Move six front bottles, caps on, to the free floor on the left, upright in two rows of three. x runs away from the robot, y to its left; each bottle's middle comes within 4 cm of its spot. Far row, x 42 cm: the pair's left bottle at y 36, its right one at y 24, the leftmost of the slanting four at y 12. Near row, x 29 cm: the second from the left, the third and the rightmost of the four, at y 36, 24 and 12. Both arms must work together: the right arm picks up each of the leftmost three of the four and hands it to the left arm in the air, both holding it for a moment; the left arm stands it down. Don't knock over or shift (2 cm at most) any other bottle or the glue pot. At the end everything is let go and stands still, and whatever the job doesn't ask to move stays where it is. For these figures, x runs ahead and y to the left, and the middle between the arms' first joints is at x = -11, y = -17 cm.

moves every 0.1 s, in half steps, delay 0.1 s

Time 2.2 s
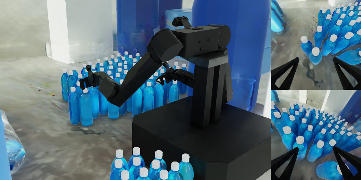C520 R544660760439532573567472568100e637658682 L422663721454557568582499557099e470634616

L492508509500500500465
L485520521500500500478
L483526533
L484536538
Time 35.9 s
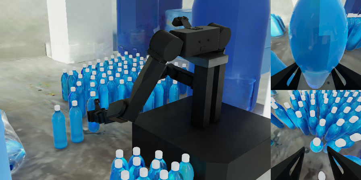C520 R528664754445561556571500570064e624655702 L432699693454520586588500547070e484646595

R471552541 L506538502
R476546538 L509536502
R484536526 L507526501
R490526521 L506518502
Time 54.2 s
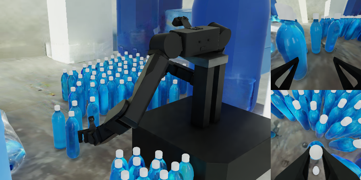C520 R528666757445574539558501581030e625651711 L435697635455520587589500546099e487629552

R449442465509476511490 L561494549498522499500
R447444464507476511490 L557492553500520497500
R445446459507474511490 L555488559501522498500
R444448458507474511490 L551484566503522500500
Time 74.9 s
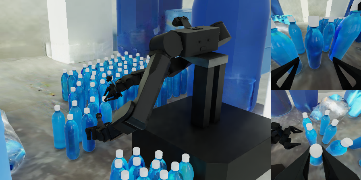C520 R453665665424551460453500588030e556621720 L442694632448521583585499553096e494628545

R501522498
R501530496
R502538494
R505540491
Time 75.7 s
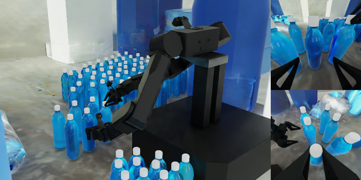C520 R453674666424551460454500589030e556623717 L442694632448521583585499553096e494628545

R503508490497500500536
R503508490498500499536
R505510491498500499532
R511520499501500496511
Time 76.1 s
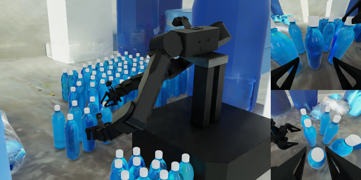C520 R452672664423549459453500588058e555623716 L442694632448521583585499553096e494628545

R514526509502502494500
R514526509502502494500
R513524506
R518514510
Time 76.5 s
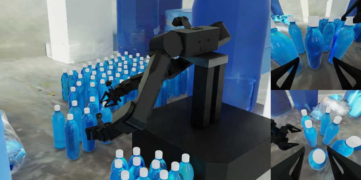C520 R452672664423549459453500588064e555623716 L442694632448521583585499553096e494628545

R524504512
R536482517
R544464516
R549452520
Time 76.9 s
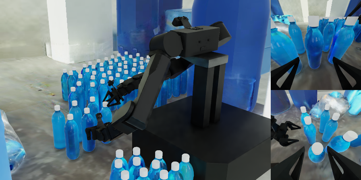C520 R458670668424552461454499589064e560624721 L442694632448521583585499553096e494628545

R547446519
R535456511
R520464507
R507478504
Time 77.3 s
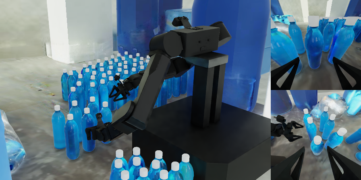C520 R465665670424551460453500589064e567624727 L442694632448521583585499553096e494628545

R502488504
R498494506
R499496507
R499496507
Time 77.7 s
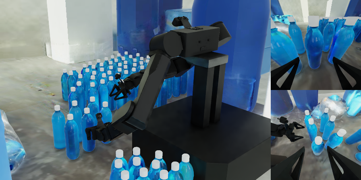C520 R466663670424550459453500588064e568624728 L442694632448521583585499553096e494628545

R499496507
R499498504
hold
hold
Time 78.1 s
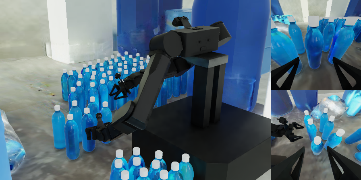C520 R465662671424550460453500588064e568623728 L442694632448521583585499553096e494628545

hold
hold
hold
hold
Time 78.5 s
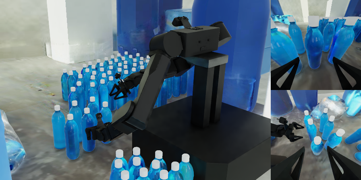C520 R465662671424550460453500588064e568623728 L442694632448521583585499553096e494628545

hold
hold
hold
hold
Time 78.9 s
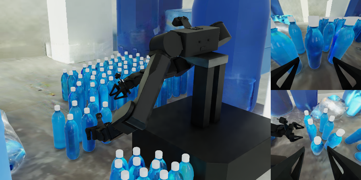C520 R465662671424550460453500588064e568623728 L442694632448521583585499553096e494628545

hold
hold
hold
hold
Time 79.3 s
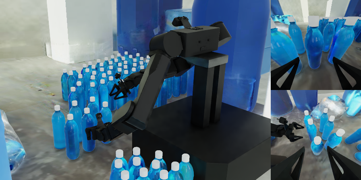C520 R465662671424550460453500588064e568623728 L442694632448521583585499553096e494628545

done
